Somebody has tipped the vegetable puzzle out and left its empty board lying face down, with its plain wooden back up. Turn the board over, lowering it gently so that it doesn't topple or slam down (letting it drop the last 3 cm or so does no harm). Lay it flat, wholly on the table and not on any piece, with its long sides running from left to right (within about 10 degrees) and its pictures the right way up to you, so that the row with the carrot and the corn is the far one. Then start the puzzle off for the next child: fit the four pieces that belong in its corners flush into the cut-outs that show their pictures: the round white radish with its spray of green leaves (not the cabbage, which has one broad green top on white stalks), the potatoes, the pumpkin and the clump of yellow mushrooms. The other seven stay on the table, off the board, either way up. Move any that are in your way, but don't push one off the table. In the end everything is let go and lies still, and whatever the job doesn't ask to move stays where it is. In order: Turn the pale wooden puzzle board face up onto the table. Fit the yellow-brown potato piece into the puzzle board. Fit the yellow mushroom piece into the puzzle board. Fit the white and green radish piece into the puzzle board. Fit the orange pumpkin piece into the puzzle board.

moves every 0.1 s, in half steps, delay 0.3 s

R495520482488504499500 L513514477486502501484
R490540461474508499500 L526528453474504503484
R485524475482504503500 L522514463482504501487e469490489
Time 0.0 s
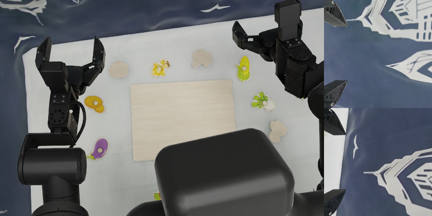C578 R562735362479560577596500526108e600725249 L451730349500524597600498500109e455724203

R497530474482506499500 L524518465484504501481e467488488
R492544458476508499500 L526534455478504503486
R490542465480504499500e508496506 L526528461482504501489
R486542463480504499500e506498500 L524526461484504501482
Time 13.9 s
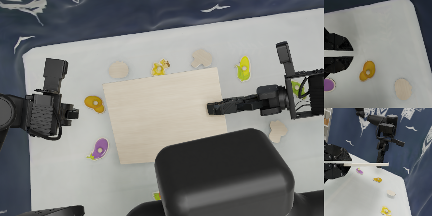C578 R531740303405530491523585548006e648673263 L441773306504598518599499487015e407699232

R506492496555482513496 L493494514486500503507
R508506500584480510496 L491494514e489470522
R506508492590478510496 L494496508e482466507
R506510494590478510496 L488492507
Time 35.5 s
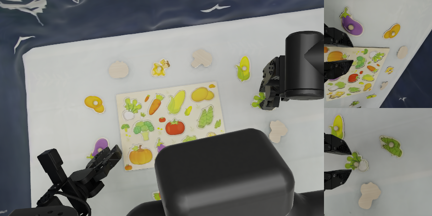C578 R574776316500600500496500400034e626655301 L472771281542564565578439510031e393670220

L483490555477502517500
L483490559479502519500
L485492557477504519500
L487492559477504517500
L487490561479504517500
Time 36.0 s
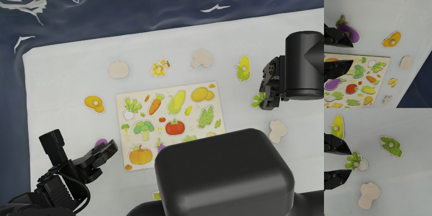C578 R574776316500600500496500400034e626655301 L468774285533579551584451521031e393666221

L483496559477504519500
L483496557477504519500
L483496559477504519500
L490496540487502511500
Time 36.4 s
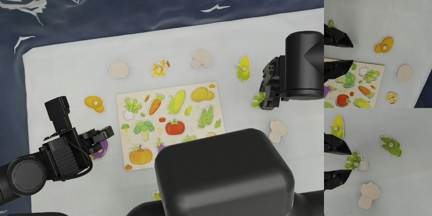C578 R574776316500600500496500400034e626655301 L464775294523592533590468528031e393668231

L492496538490502510500
L489502526483502511500
L490496538487502511500e518516547
L493498524492502508500e513512527
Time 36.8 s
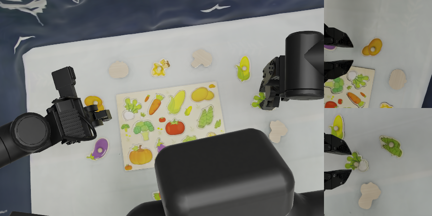C578 R574776316500600500496500400034e626655301 L461775302512598518594482530031e395670244

L499502516494502504500
L495504512492500506500
L495500518492500506500
L495498518492502506500
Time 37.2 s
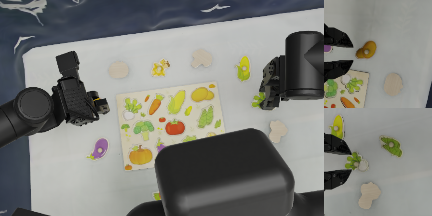C578 R574776316500600500496500400034e626655301 L459775307506599509595492531031e398672252

L495498518494502506500
L495500518494502506500
L497500512
L500498506
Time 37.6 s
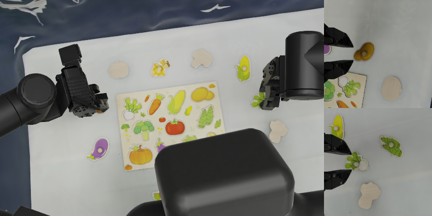C578 R574776316500600500496500400034e626655301 L458776310501600502595498531031e401673258

hold
hold
hold
L500512510
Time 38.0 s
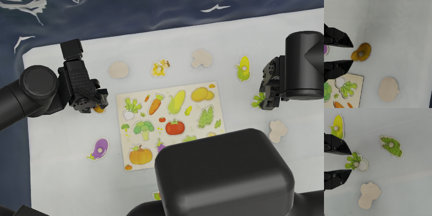C578 R574776316500600500496500400034e626655301 L457776311500600500595500530031e402674260

L497524516
L495528516
L496526506
L498522504
L500520500
L500518498
